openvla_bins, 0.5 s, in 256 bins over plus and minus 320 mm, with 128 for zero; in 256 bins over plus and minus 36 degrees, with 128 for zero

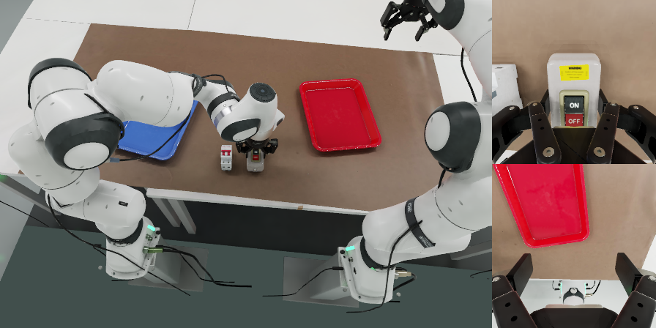R 453 -364 879, 1 54 84, 100 4 -3, 88. L 34 -31 1077, -2 45 89, 100 3 1, 60. Camera 988, 2 -45 -89

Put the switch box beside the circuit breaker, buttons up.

128 128 128 128 128 128 254 128 128 128 129 129 128 218
